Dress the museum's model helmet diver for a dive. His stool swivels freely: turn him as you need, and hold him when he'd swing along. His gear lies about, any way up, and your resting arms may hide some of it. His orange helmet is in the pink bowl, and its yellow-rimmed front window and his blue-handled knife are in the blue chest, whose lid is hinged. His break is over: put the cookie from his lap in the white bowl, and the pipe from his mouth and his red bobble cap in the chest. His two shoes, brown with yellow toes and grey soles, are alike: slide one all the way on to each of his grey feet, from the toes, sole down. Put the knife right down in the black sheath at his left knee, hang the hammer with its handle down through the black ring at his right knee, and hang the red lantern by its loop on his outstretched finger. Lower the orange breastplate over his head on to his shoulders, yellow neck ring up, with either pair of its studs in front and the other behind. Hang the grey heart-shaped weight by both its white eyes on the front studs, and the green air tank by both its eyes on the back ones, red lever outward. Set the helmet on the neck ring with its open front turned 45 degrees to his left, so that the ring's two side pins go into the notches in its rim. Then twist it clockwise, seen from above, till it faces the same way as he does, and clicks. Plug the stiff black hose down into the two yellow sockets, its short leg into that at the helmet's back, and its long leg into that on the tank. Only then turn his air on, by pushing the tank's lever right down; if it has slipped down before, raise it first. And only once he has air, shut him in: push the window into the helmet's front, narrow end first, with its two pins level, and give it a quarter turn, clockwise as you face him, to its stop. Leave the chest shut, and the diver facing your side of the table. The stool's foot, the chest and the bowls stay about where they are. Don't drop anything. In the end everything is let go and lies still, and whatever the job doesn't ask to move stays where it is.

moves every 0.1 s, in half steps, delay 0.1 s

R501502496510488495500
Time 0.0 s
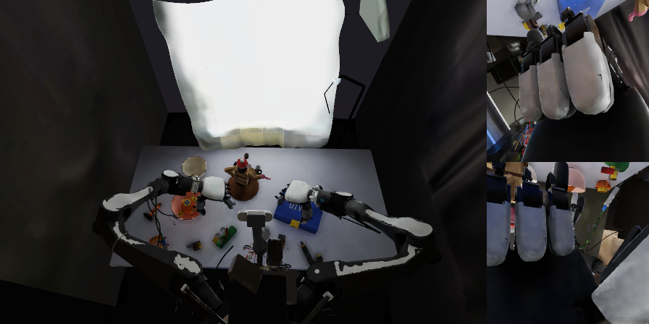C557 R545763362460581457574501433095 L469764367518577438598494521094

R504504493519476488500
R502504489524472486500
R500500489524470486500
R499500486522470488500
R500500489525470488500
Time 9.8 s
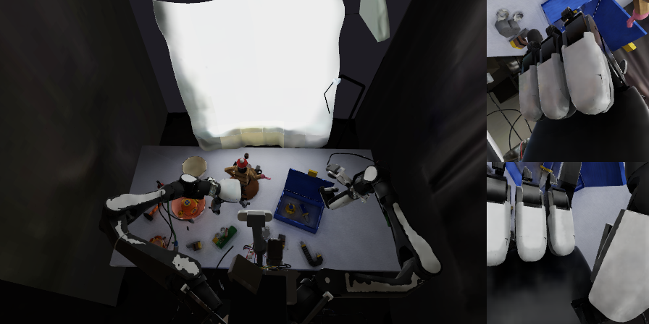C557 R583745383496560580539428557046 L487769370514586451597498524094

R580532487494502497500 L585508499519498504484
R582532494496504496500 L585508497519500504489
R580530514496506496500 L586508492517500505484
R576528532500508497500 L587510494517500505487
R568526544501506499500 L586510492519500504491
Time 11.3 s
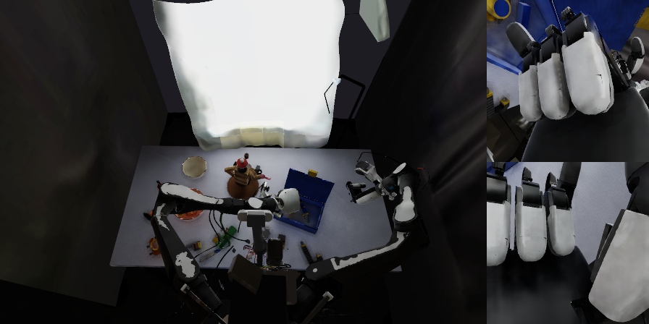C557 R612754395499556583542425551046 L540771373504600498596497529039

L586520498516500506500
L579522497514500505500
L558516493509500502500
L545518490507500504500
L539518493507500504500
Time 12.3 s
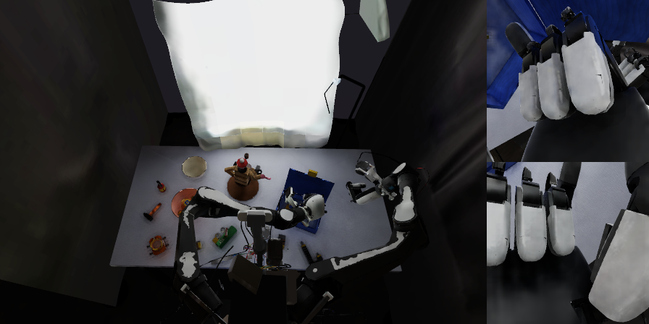C557 R612754395500556583542425551046 L561778374496599513595500531039

L515510495504500501500
L515510495
L515508495503498503500
L511504497
L506502497
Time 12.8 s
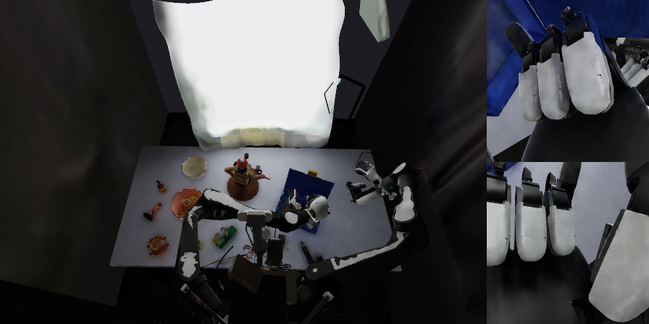C557 R612754395499556583542425551046 L564779373495599516595500532039

hold
hold
hold
L499518504500502500500
L497530506
L495536506
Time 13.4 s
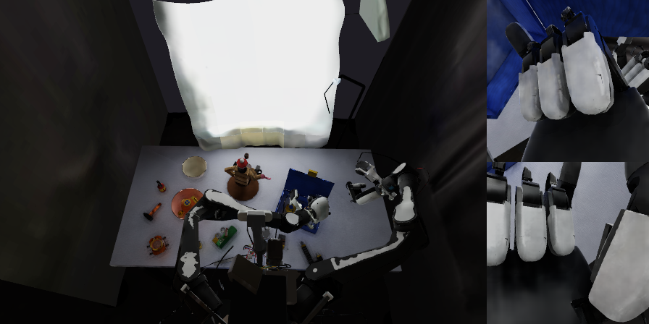C557 R612754395499556583542425551046 L564782374495599516595500531039

L497530503
L500518503
L501514501
L501514501
L501516501
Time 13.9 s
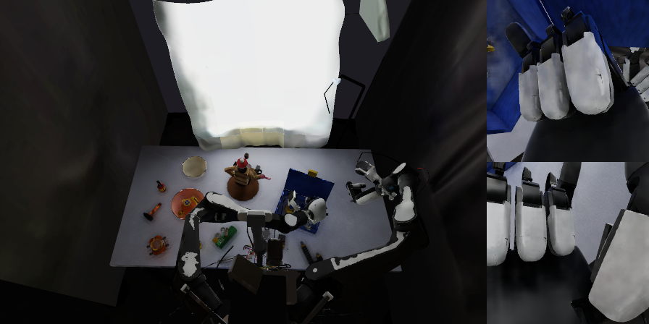C557 R612754395499556583542425551046 L563786375495598517595500531039

L500518500
L499516501
L500510500
L500504500
L501502499500502500488
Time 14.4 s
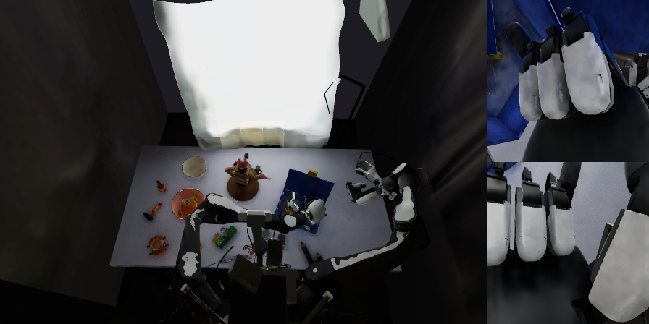C557 R612754395499556583542425551046 L563789376495598517595500531039

L501502499500502500488
L501502499500502500491
hold
hold
hold
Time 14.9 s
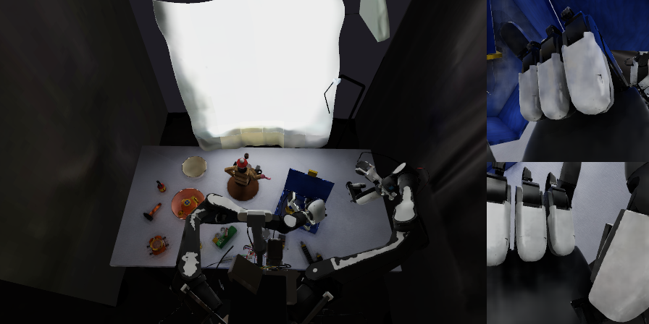C557 R612754395499556583542425551046 L563790375495598517595500530028

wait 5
L500502500
L500504500
L500508500
L500508500
L501508499
L501508499
L499510499
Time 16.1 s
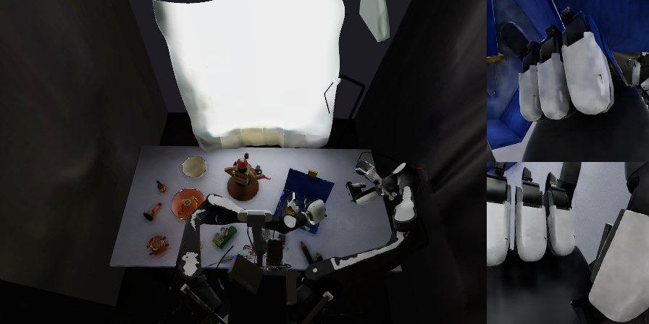C557 R612754395499556583542425551046 L563791376495598517595500530028

L497512497
L497514497
L500500500500500500500
hold
hold
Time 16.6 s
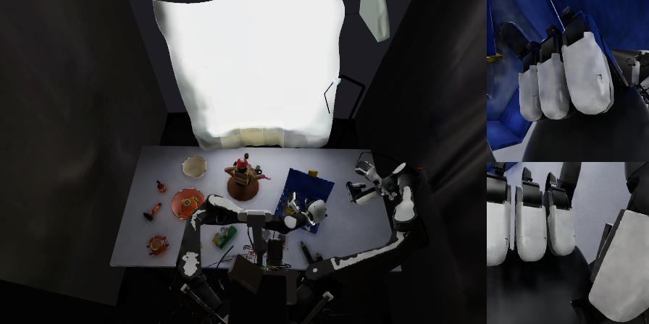C557 R612754395499556583542425551046 L564791376496598518596499529028

hold
L500506497500500500475
L501510499500500500475
L500508500500500500485
L499506499500500500488
L499506499499500501488
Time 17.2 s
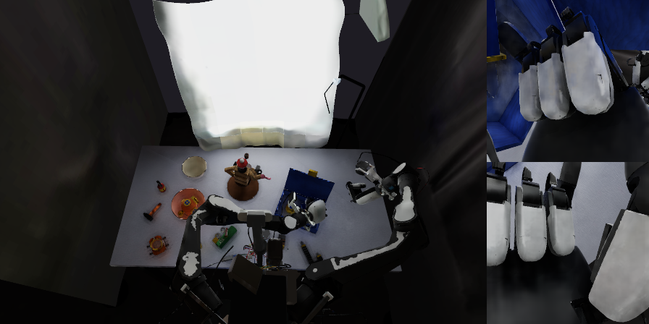C557 R612754395499556583542425551046 L564791376496598519596498529016

L499506499499500501488
L498498496
L498488496
L498480493
L504474490
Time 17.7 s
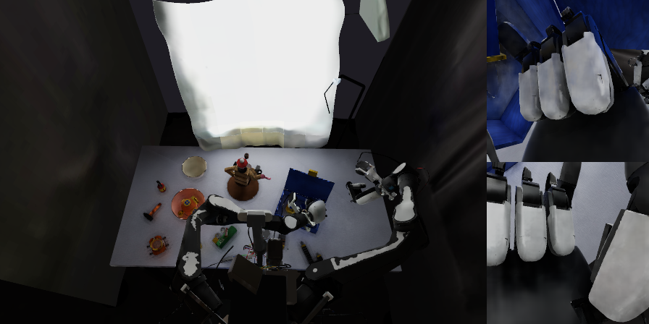C557 R612754395499556583542425551046 L564791375495598518596500530016

L507478495
L503486503
L497494506
L499494504
L502494504
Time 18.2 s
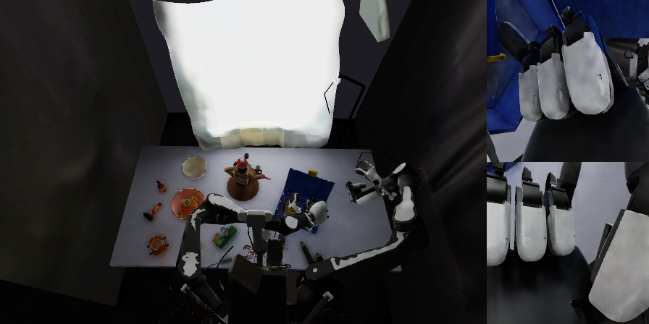C557 R612754395499556583542425551046 L565788373495598517596499529016

L502496504
L502496504
L501496501
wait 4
L494482500500498500490
L492466500500496500490
L493442502
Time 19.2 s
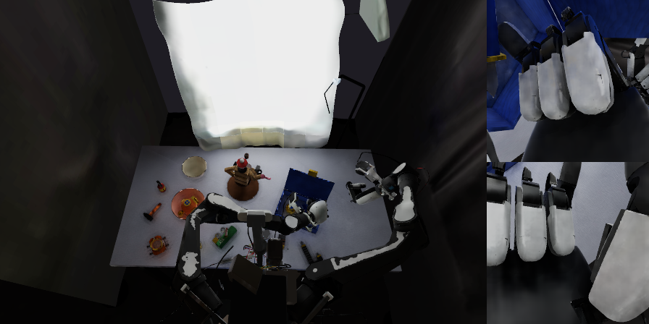C557 R612754395499556583542425551046 L564786373495598517596500530016

L494430503501500499490
L490450496501518496490
L481476491501532496490
L468496487501540499490
L463498487501540499490
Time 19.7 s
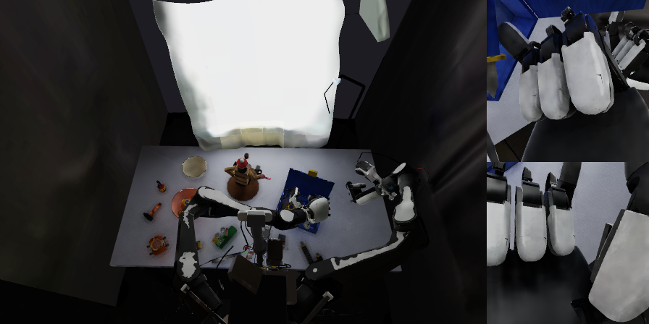C557 R612754395499556583542425551046 L563775371501598519599497512016

L461496486501540499490
L461494483501540499490
L460496479501540499490
L458496480503540500490
L457500479501540501490
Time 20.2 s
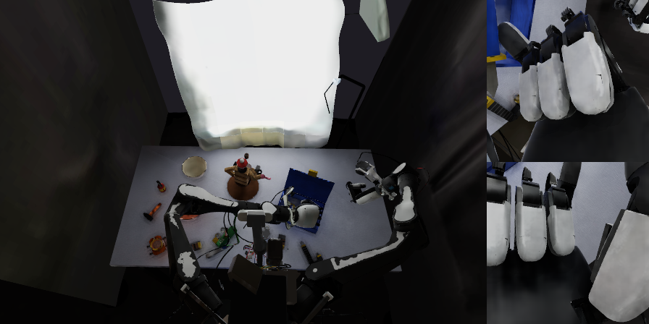C557 R612754395499556583542425551046 L556772366510597521597495476016

L455502478499538501490
L452502478500540503490
L450502478500540503490
L447504475500540503490
L444506475500540503490
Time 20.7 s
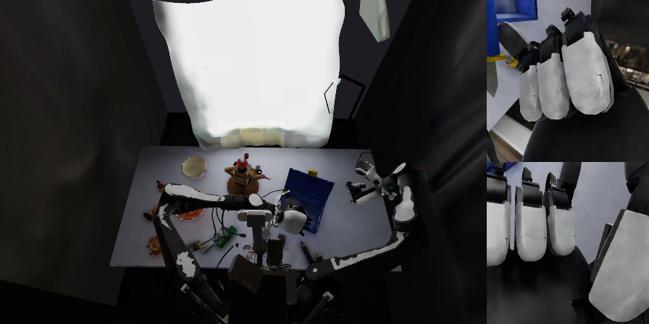C557 R612754395499556583542425551046 L548772359516597516585495447016

L442508474500540503490
L442508471500540506490
L441508467500540506490
L442508466500540506490
L442508463500540506490
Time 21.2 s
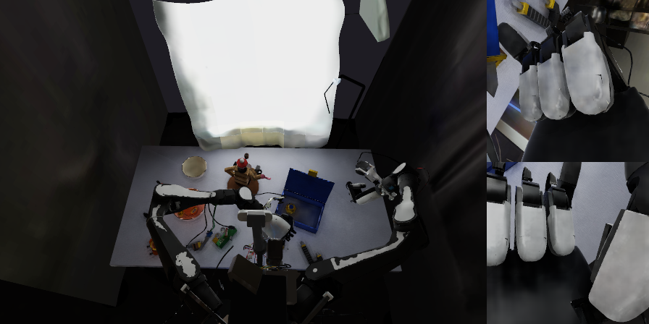C557 R612754395499556583542425551046 L536772351518598511561497421016

L442510463502540504490
L440510458500540503490
L442512457499540504490
L440512456499540504490
L443512456500542503490
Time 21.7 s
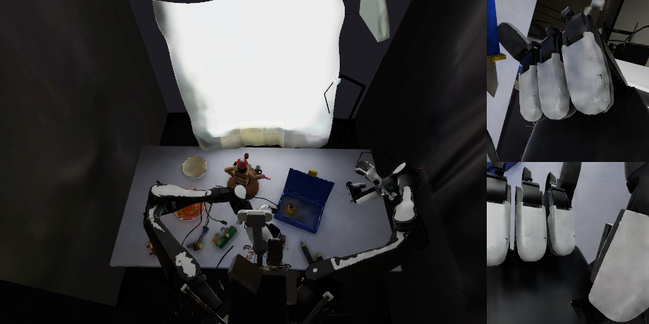C557 R612754395499556583542425551046 L523774341520598506530499405016

L440510456497542503490
L440510456497540503490
L452526467497530503490
L462540476497522503490
L478532488497510503490
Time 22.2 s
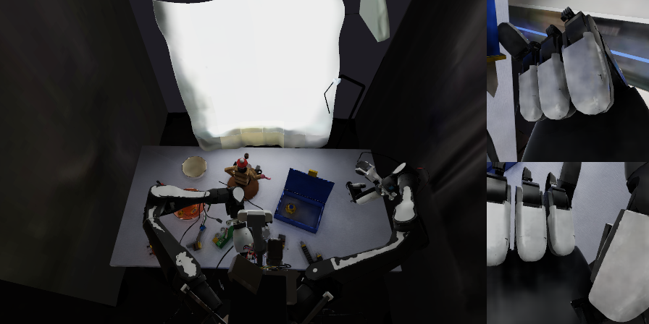C557 R612754395499556583542425551046 L509778331520598499498499400016

L493532493
L501534496
L500538497
L500532497
L500526497
